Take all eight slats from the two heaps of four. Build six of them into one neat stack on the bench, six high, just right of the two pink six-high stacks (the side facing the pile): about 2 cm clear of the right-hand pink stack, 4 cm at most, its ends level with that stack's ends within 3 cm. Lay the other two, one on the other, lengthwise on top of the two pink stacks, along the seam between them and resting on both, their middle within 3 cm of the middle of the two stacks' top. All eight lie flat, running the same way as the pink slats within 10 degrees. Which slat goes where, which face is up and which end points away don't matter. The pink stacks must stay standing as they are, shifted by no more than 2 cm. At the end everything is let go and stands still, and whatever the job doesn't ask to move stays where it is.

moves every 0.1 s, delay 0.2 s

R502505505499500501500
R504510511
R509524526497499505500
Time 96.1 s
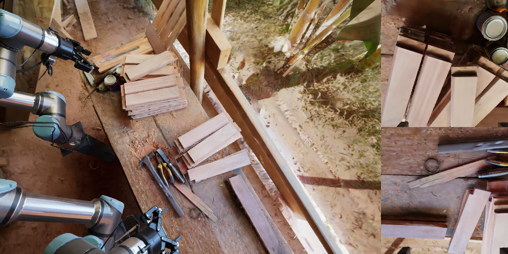C572 R483677222542587525449501586088 L393680381540589524450499586088

R514537540496499507500
R518551555494498510500
R522560565493498512500
R524567573492498513500
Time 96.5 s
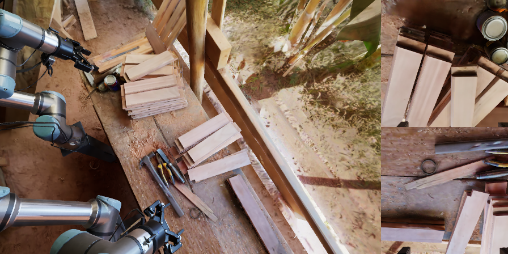C572 R486683229538590523448500585088 L393680381540589524450499586088

R524570577491498513500
R525572579491498514500
R525572579491498513500
R525572580491498514500
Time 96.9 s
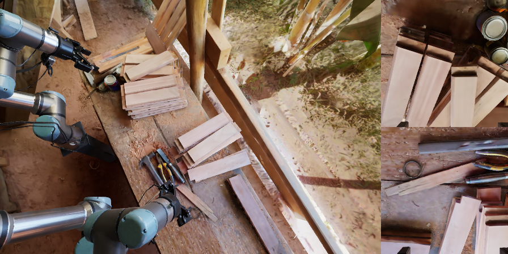C572 R492699246527595517446500584088 L393680381540589524450499586088

R525572580491498514500
R525573580491498514500
R525573579490498514500
R524570576491498513500
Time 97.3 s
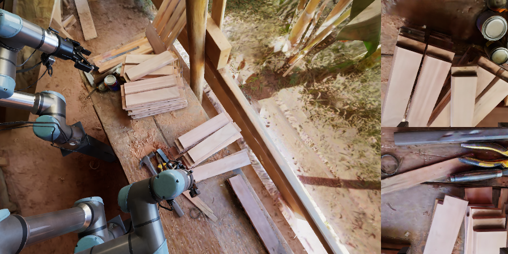C572 R498716265515598510445500584088 L393680381540589524450499586088

R523567573491498512500
R518556559493498510500
R514544547494499508500
R509530531496499505500
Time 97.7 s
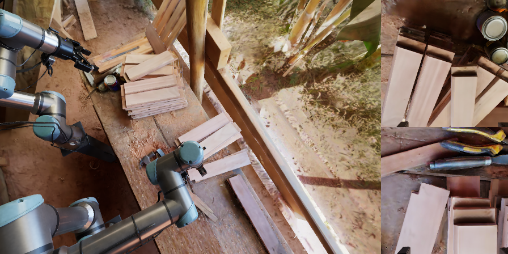C572 R504732283505600503444500583088 L393680381540589524450499586088

R505518518498500503500
R503510510
R501505505
R501503502
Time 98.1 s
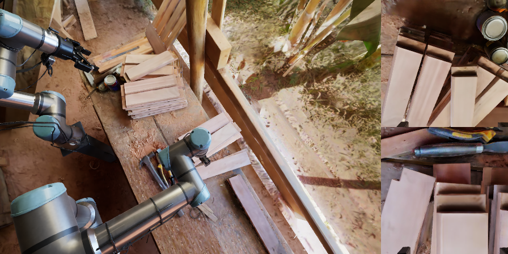C572 R506739290501600500443500582088 L393680381540589524450499586088

R500502501
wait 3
R498507501
R496514501
R492526501
R490536501
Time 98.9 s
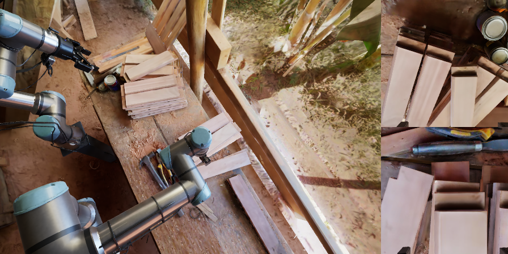C572 R506740291500600500443500582088 L393680381540589524450499586088

R490539500
R492540500
R494534500
R496528500
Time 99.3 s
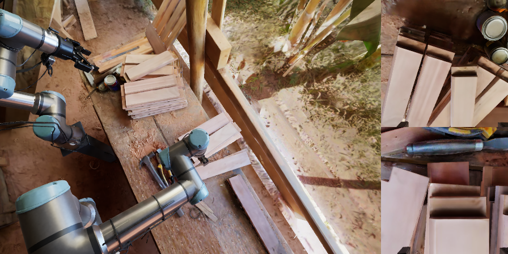C572 R504748291500600500443500582088 L393680381540589524450499586088

R498524500
R499522500
R500517499
R502513497
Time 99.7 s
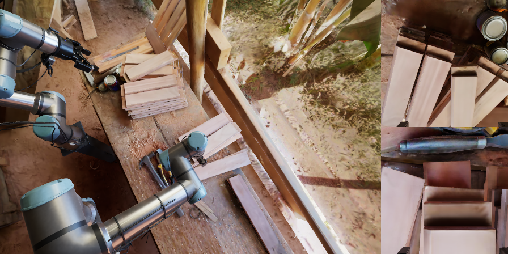C572 R503755291500600500443500582088 L393680381540589524450499586088

R507509500
R512505504
R522503510
R531501517
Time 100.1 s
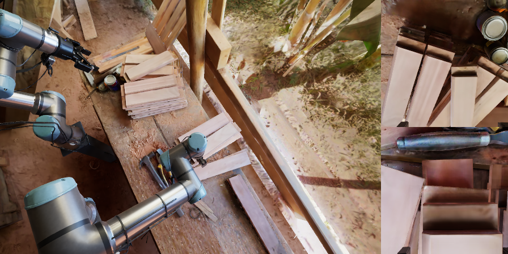C572 R504758291500600500443500582088 L393680381540589524450499586088

R538501522500499501500
R544501526
R550501529500498500500
R554501531
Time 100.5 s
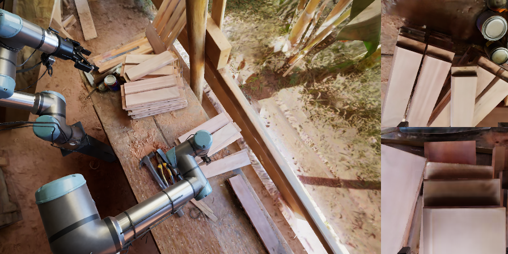C572 R512758295500600500443500582088 L393680381540589524450499586088

R549502528500498500500
R543502525
R534502519
R527502516
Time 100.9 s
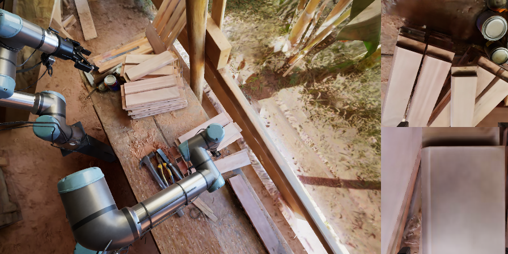C572 R524759302500600500442500581088 L393680381540589524450499586088

R518502510
R512502506
R506501503499499500472
R503500501499499500472
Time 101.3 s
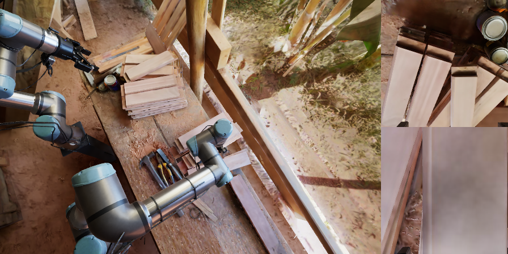C572 R530759306500600500442500581088 L393680381540589524450499586088

R502499500500499500472
hold
R501500500500500500485
R500500500500500500487
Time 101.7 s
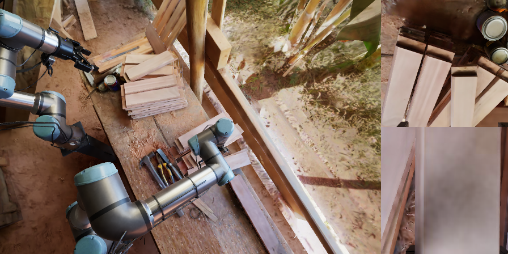C572 R530759306500600500441500581073 L393680381540589524450499586088

R500500500500500500487
R500492500500500500460
R500483500500500500460
R496463502500500500460
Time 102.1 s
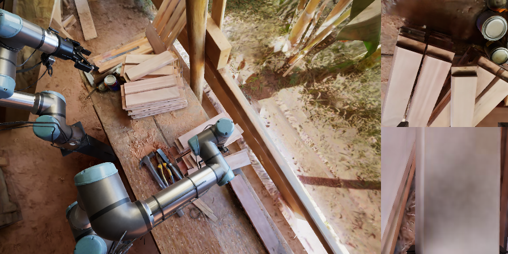C572 R530759306500600500441500581073 L393680381540589524450499586088

R492444504
R469442512500504500490
R447447520500509500490
R426458528500512500490
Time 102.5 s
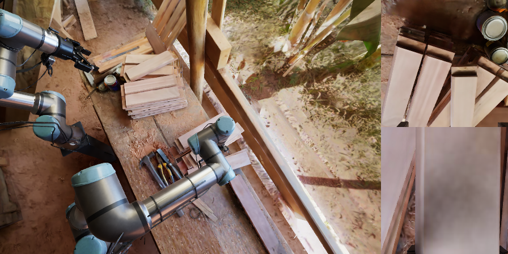C572 R529751307500600500441500581073 L393680381540589524450499586088

R411468533500515500490
R402475536500516500490
R397479538500516500490
R395481539500516500490
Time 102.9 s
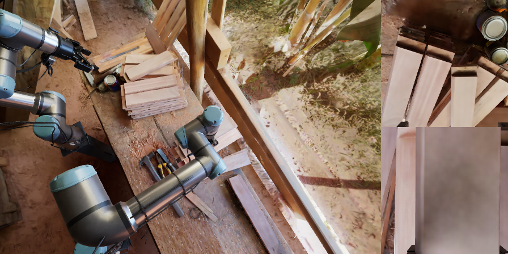C572 R511741314500600500450500587073 L393680381540589524450499586088

R394481539500516500490
R393482539500516500490
R393481539500516500490
R396482543500517500490
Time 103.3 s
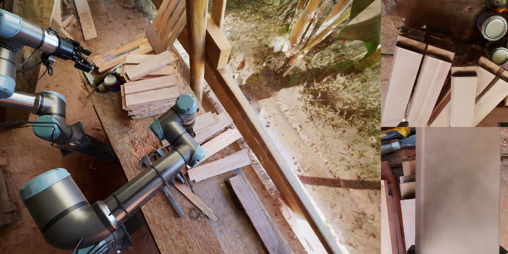C572 R486737324500600500462500593073 L393680381540589524450499586088

R398483547500518500490
R412488562500514500490
R425491575500509499490
R443496590500505499490
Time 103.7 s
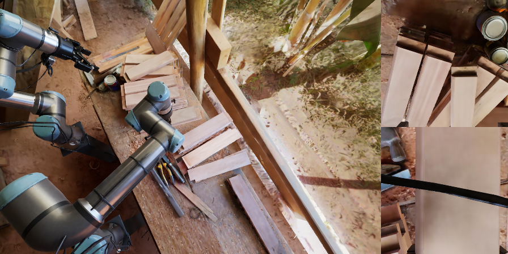C572 R461733334499600500476500597073 L393680381540589524450499586088

R456501599
R467503602
R473505601
R479505584
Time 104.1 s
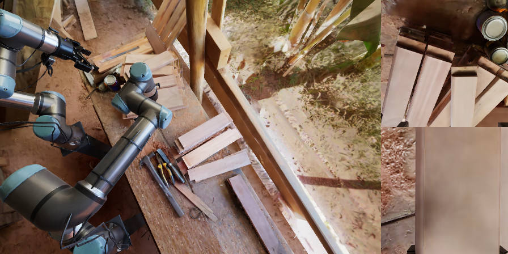C572 R448732356500600500480500598073 L393680381540589524450499586088

R484504567
R489503543
R494502526
R497501513
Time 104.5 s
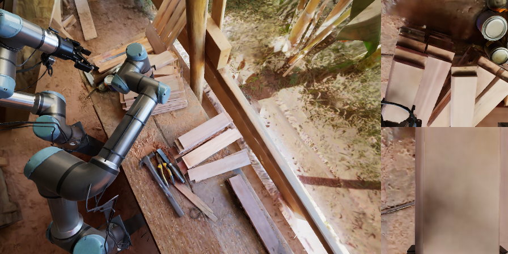C572 R443733376500600500480500598073 L393680381540589524450499586088

R498500506
R499500503
hold
hold
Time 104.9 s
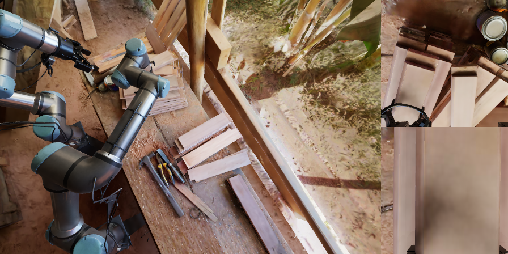C572 R443733379500600500480500598073 L393680381540589524450499586088

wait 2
R500505500
R500511500
R500515500
R500518500
R500515500
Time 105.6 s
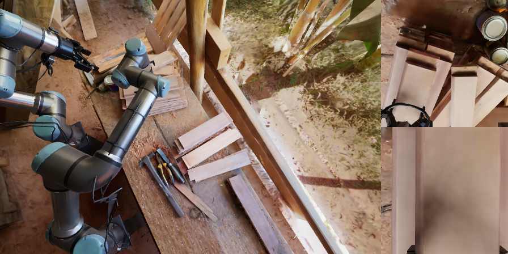C572 R442735379500600500480500598073 L393680381540589524450499586088

R500512500
R500508500500500500514
R500505500500500500508
R500503500500500500508
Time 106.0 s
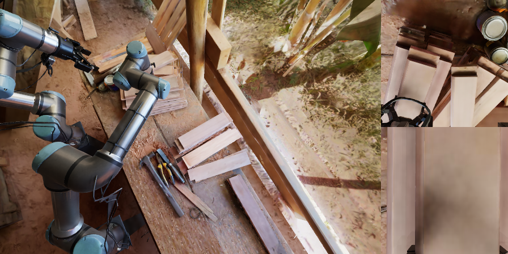C572 R442738379500600500480500598073 L393680381540589524450499586088

R500502500500500500508
R500502500500500500507
hold
hold
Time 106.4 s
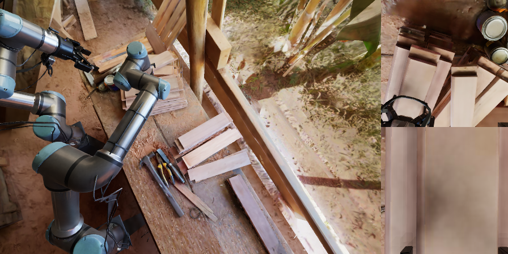C572 R443739380500600500480500598081 L393680381540589524450499586088

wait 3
R500491500
R500483500
R506465495
R511449490
R531455471501496500500
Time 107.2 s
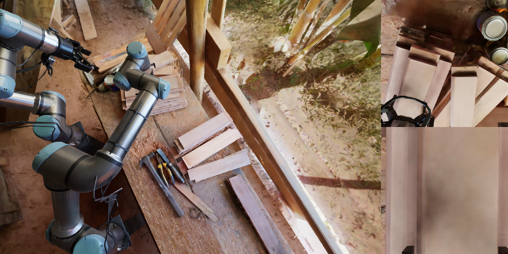C572 R442737379500600499480501598081 L393680381540589524450499586088

R550464455501492500500
R565480440501490500500
R574493430500488500500
R579503426500488500500
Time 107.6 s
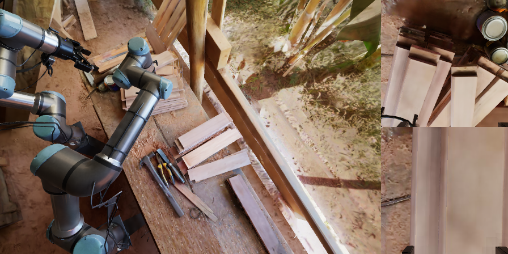C572 R451728372500600500476500597081 L393680381540589524450499586088

R581510423500487500500
R582515422500487500500
R582519422501487500500
R582521422501487500500
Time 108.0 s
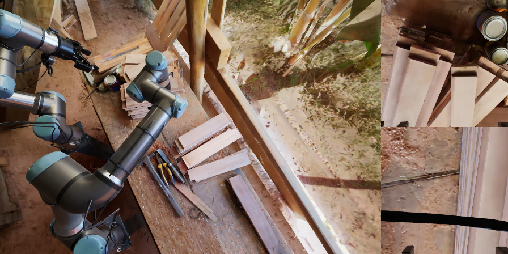C572 R470729354500600499466501594081 L393680381540589524450499586088

R582522423501488500500
R579522425501488500500
R576522428500489500500
R563517441500490500500
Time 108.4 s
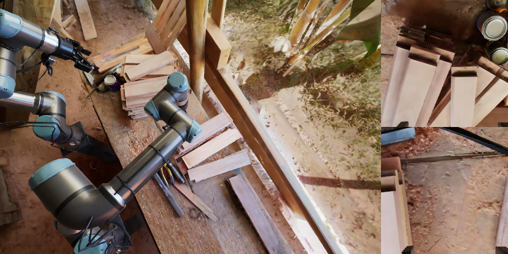C572 R490735336500600500456500590081 L393680381540589524450499586088

R550513453500492500500
R533508469500495500500
R520504481500497500500
R511501489
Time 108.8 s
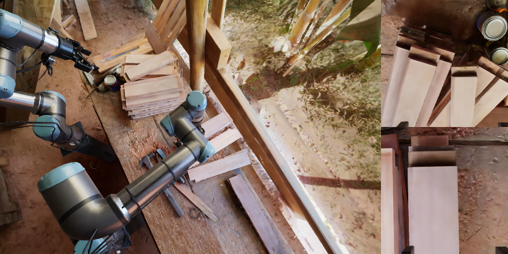C572 R504740322499600500449500586081 L393680381540589524450499586088

R506499494
R503498497
R502498499
R501498499
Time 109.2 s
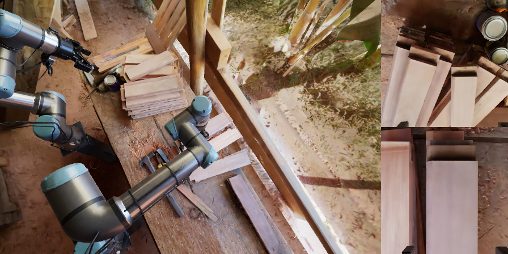C572 R507740320499600499448500586081 L393680381540589524450499586088

R501498499
R500498500
R500498500
R500498500
R500498500
R500498500
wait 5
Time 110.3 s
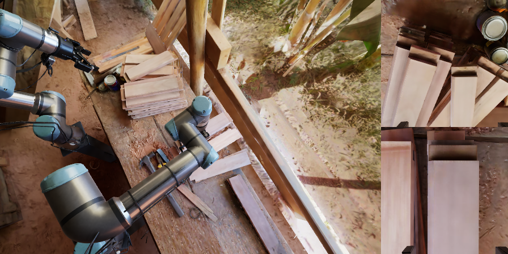C572 R507740320500600500448500586081 L393680381540589524450499586088

hold
R505506503
R511511507
R520522513
R528532518
R526538517
R522540514
R515537509
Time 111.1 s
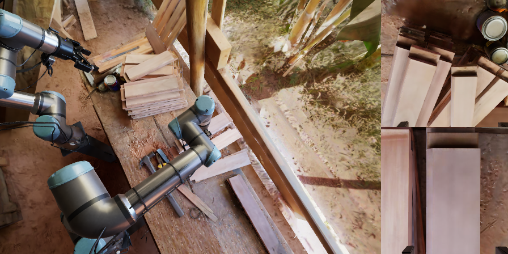C572 R511745323500600500448500586081 L393680381540589524450499586088

R509532506
R505528503
R503525501
R501522500
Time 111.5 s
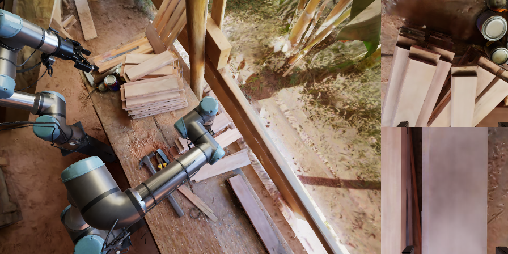C572 R515753325500600500448500586081 L393680381540589524450499586088

R501520500
R500516500
R500512500
R500508500500500500479
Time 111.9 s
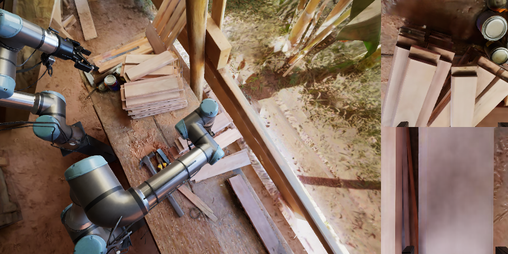C572 R515757325500600500448500586081 L393680381540589524450499586088

R500504500500500500479
R500503500500500500479
R500502500
R500502500500500500489
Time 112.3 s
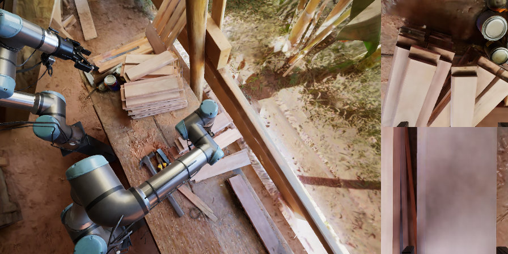C572 R515758325500600500448500586071 L393680381540589524450499586088

R500502500500500500489
R500502500500500500489
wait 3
R500494500
R500485500
R500464500
R500442500
R487431503500502500490
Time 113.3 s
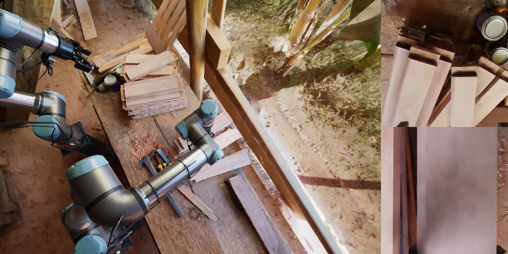C572 R515757325500600500448500586071 L393680381540589524450499586088

R472426505500504500490
R446438510500508500490
R424450513500512500490
R407462516501514500490
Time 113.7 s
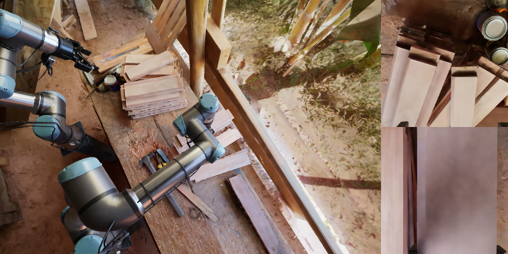C572 R511741326499600499450500587071 L393680381540589524450499586088

R397470517500516500490
R392474518500517500490
R389476519500517500490
R390478523500518500490
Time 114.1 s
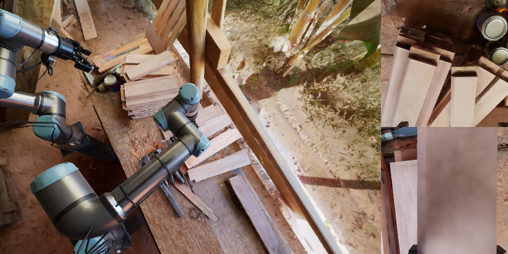C572 R489732330500600500461500592071 L393680381540589524450499586088

R391479527500519500490
R404484546500515500490
R417489563500510500490
R437494582500506500490
